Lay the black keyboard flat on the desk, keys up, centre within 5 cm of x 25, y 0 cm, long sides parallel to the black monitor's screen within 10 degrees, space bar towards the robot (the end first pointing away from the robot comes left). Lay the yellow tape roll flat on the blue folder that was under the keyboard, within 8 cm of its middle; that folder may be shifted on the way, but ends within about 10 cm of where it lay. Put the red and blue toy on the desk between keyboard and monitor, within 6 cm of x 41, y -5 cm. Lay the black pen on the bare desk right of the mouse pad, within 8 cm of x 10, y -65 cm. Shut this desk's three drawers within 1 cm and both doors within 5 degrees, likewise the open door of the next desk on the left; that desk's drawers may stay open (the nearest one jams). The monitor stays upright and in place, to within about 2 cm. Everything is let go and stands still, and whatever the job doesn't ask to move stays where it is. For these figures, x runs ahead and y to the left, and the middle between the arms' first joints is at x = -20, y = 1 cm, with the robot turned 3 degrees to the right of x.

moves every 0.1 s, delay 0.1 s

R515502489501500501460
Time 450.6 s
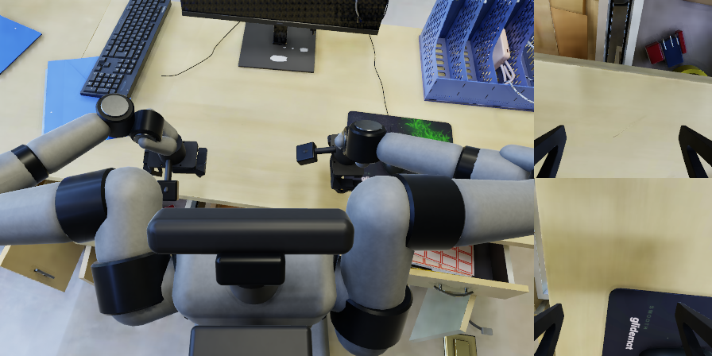C562 R543699359501600502501498600089e596611303 L448699359498600502400498500089e390623301

R529505478502501503460
R549509465503504503460
R556510459503504503460
R560510456503504503476
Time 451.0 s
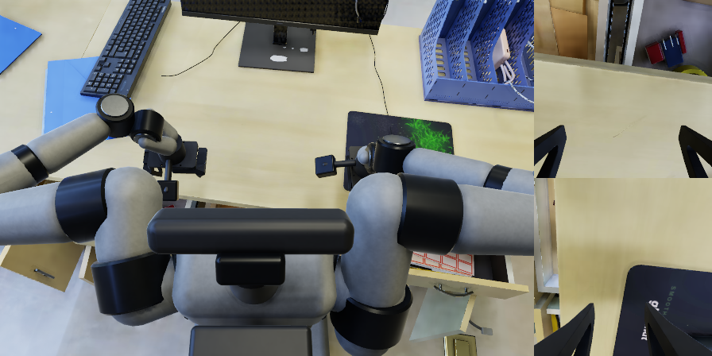C562 R554701351497600506500494600032e597603290 L448699359498600502400498500089e390623301

R560509458504504503491
R562513459505505503500
R562515459505505502500e486485468
R557523460505505502500e494497483
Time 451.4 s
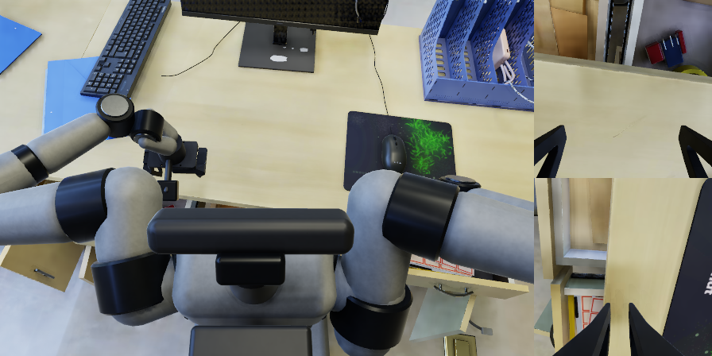C562 R576706333490599512504489599014e593590273 L448699359498600502400498500089e390623301

R553526471508504502500
R540538482510505501500
R529556474507507501500
R513556481506505502500
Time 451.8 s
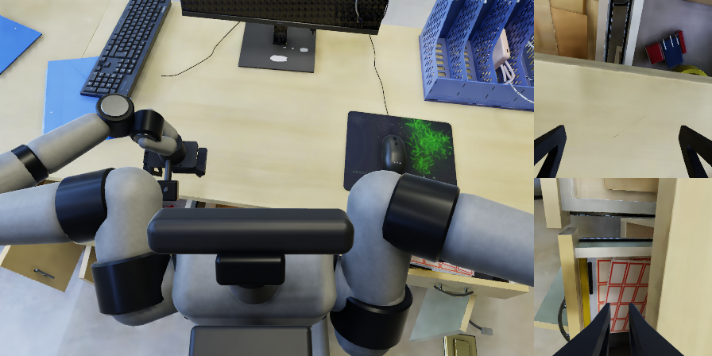C562 R597719321491597524512478597014e593593273 L448699359498600502400498500089e390623301

R508550489505504503500
R501542494501502506500
R498538496497501508500
R495524496494499508500
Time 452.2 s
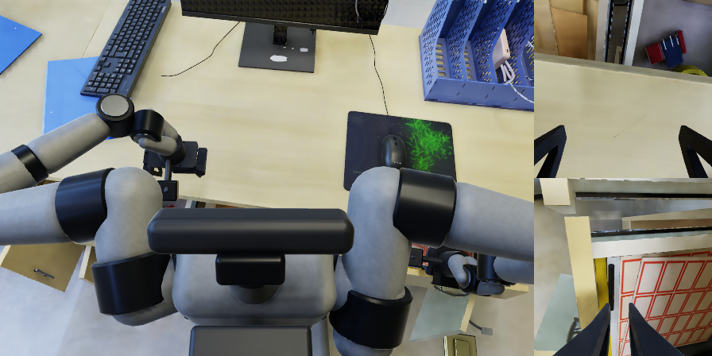C562 R600738316487595527517475595014e599607285 L448699359498600502400498500089e390623301

R495514489490498507500
R496506485488498506500
R498504481487498505500
R497504477486497505500
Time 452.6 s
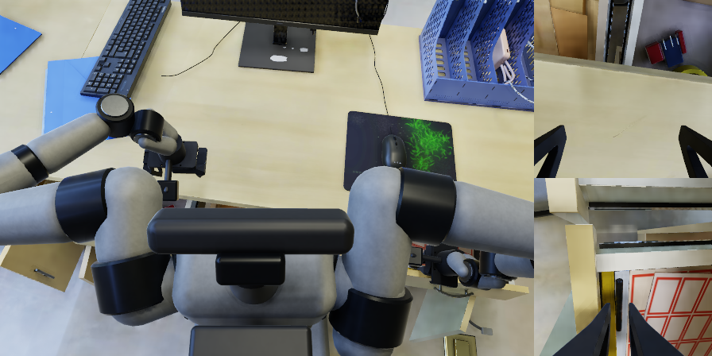C562 R599742315477596516516487598014e599612288 L448699359498600502400498500089e390623301

R497503477486497505500
R498503480487497504500
R498503483488498504500
R502504494493499502500
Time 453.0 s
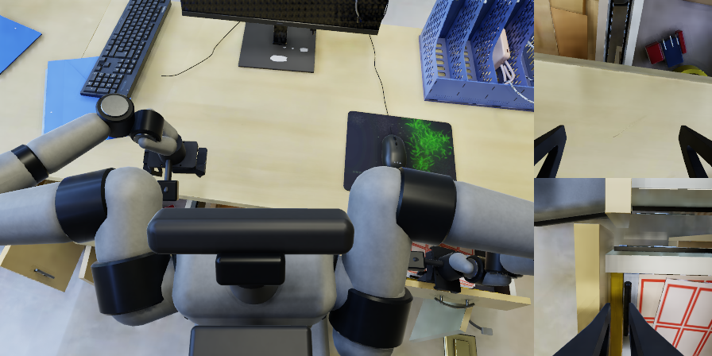C562 R597742307471596498511505599014e599613289 L448699359498600502400498500089e390623301

R506505504
R504504505
R500502504
R498501501
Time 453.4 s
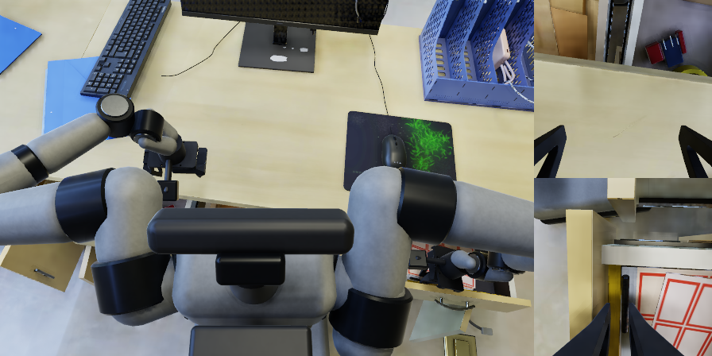C562 R599743307471595494510510599014e600614290 L448699359498600502400498500089e390623301

hold
hold
hold
hold
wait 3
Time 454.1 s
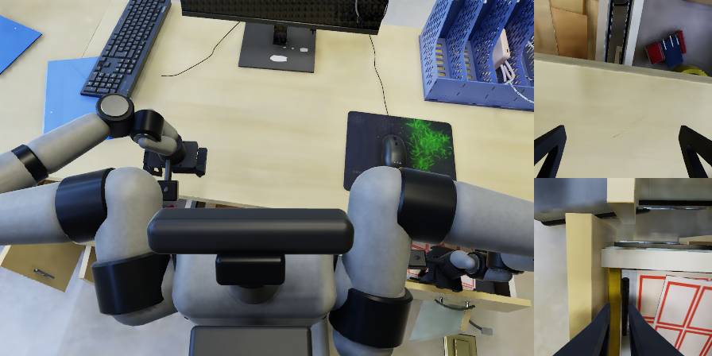C562 R599744307470595494510510599014e600614290 L448699359498600502400498500089e390623301

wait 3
R498504503
R496508505
R495510504
R497509501
R500508499
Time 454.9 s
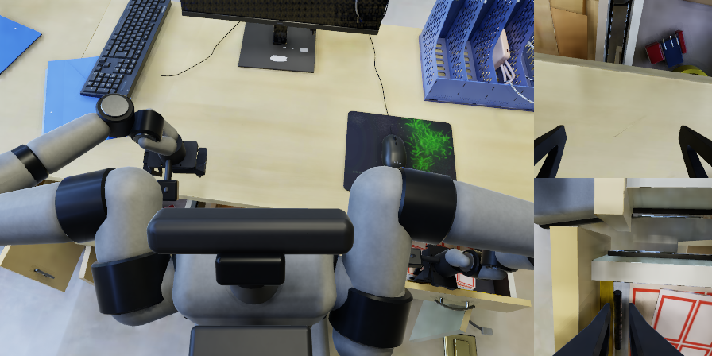C562 R597746309469595493510510599014e600617291 L448699359498600502400498500089e390623301

R500509500
R500506501500501499495
R501503501501501499495
R501502500500500499494
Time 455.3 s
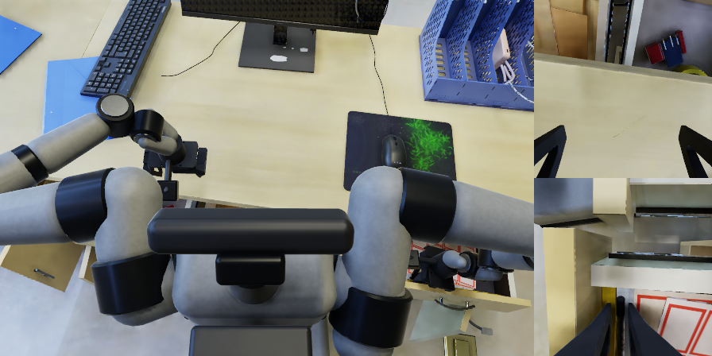C562 R596748308469595493510511599012e600618292 L448699359498600502400498500089e390623301

R500502500500500499495
R501502500500500499495
R500502499500500499495
R500502499500500499495
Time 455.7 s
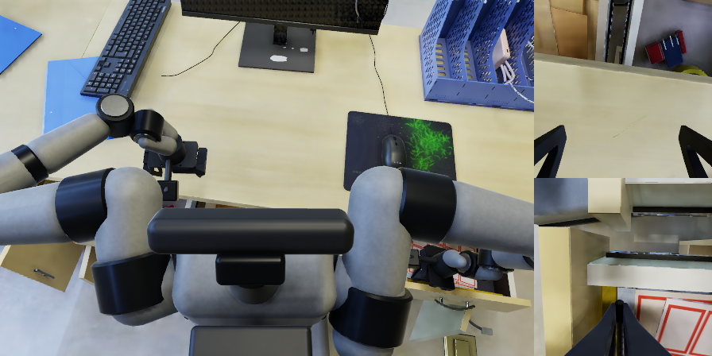C562 R596748309469595493511510599006e600618292 L448699359498600502400498500089e390623301

R500502499500500499495
R500502499500500499495
R500502499500500500506
R500502499
R500502498
R500502498
R500502498
R500502498
R500502498
R500502499
R500502498
R500502498
R500502498
R500502498
R500502498
R503491499501500499500
R507480499
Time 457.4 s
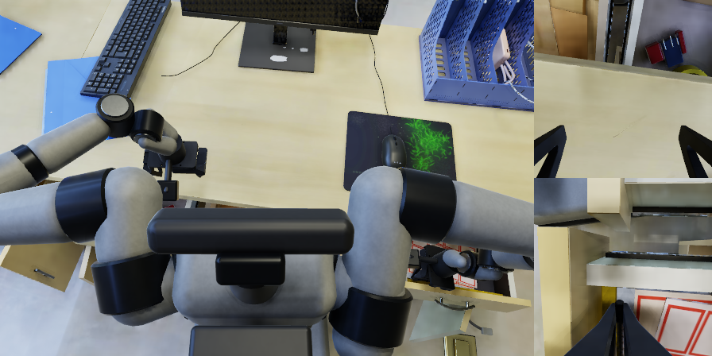C562 R596748309469595493511510599006e600617291 L448699359498600502400498500089e390623301

R513467497509503492500
R520461497517506485500
R522448496512506487500
R528438501505504491500
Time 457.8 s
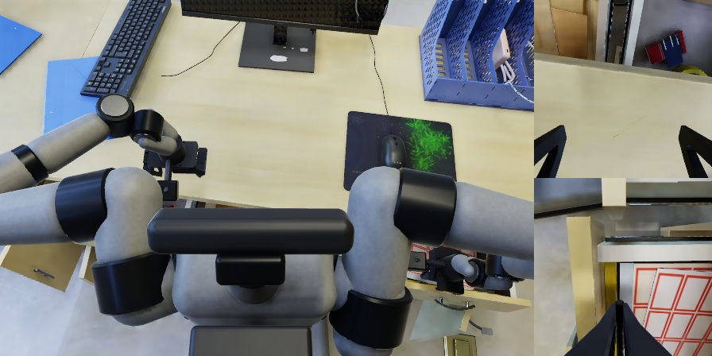C562 R600737307479598506516497599006e598606284 L448699359498600502400498500089e390623301

R534431513501503493500
R532433511496503495500
R531444525496502496500
R534454537497501496500
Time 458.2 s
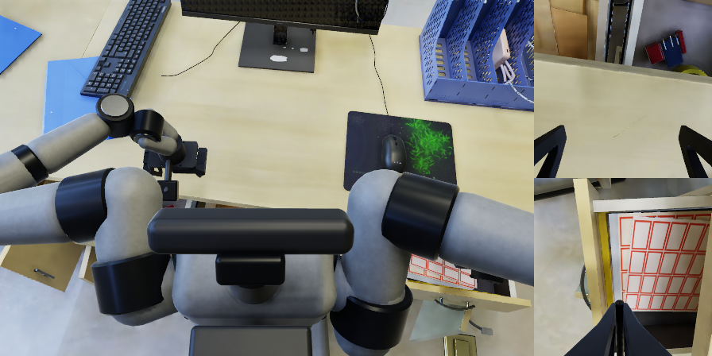C562 R612712310488599505519498598006e592590271 L448699359498600502400498500089e390623301

R533474549498499497500
R534489555499498497500
R529501558499497498500
R526505558499497498500
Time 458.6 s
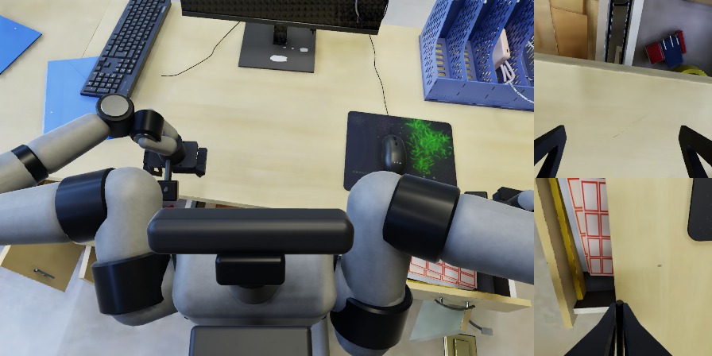C562 R627702330495600502519499598006e594592276 L448699359498600502400498500089e390623301

R528504558499497498500
R527504558499497498500
R524505551498498498500
R520507544498497499500
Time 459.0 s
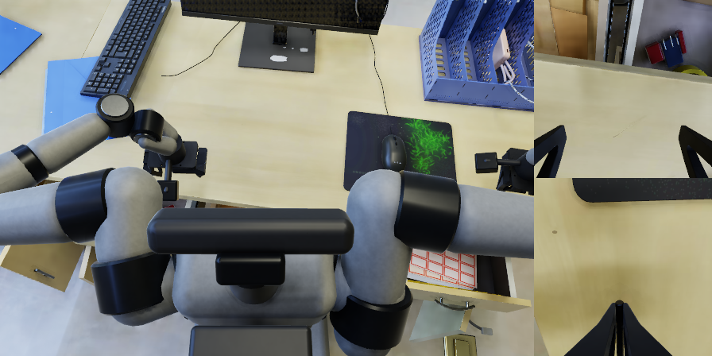C562 R640701354499600502517498599006e599603291 L448699359498600502400498500089e390623301

R513512530
R508516520499499500500
R503521506
R500521503
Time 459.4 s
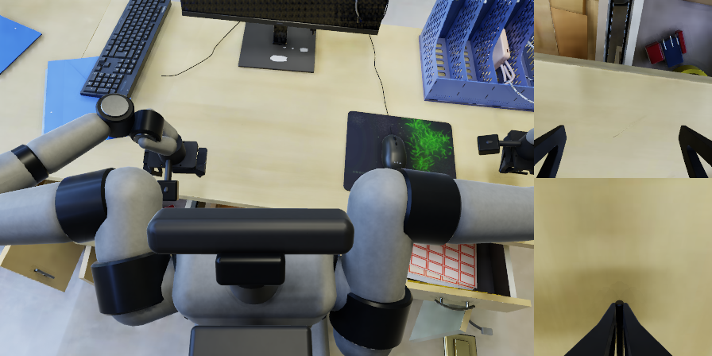C562 R646705366500600501515499599006e599615302 L448699359498600502400498500089e390623301

R500520500
R500519500
R500511500500499499524
R500504500500499499524
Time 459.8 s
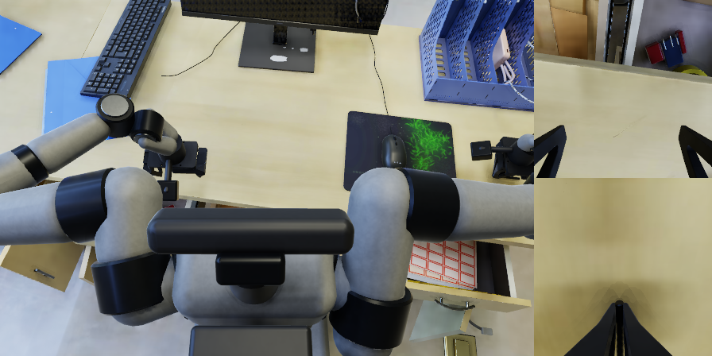C562 R646713366500600499515501599009e598620305 L448699359498600502400498500089e390623301

R501498501500499499517
R501498501
R501498501
R501498501
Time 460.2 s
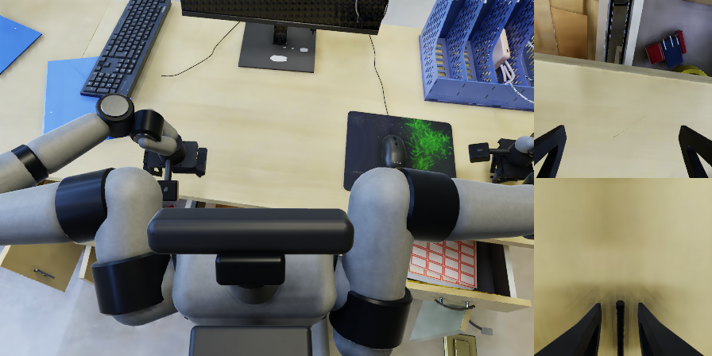C562 R646714366500600499514501599029e598621306 L448699359498600502400498500089e390623301

R501498501
R501498501
R501498501
R501498501
R501498501
R501498501
R501498501
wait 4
R497483496
R495467490500498500500
R489473467500495497500
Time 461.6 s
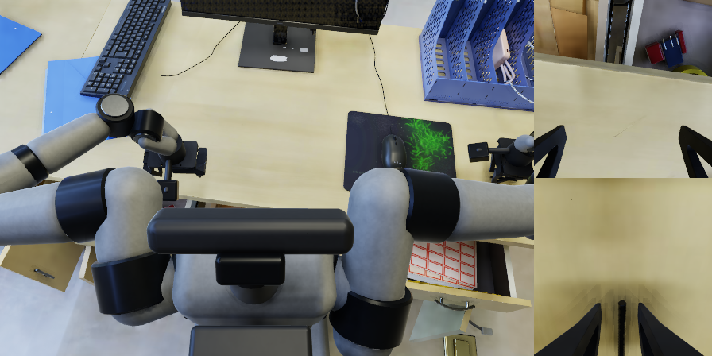C562 R644711365500600498512502599029e598617303 L448699359498600502400498500089e390623301

R485488445500492493500
R477505429498491493500
R478503433499490493500
R478500439500490494471
